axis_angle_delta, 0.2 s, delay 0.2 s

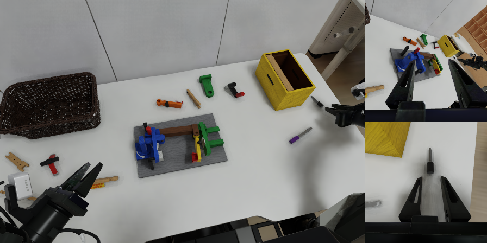R 351 -551 34, 79 15 -59, 18 -98 -2, 27. L 231 195 226, 78 -61 -15, -40 -66 63, 50. Camera 43 44 671, 49 -11 -86, -22 -98 0

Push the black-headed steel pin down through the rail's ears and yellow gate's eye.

right position: 2.2 0.3 -1.7; rotation: 0.68 0.68 0.27 0.2; gripper: 2.7
left position: 0.0 0.0 0.0; rotation: 0.04 -0.83 -0.56 0.1; gripper: 5.0
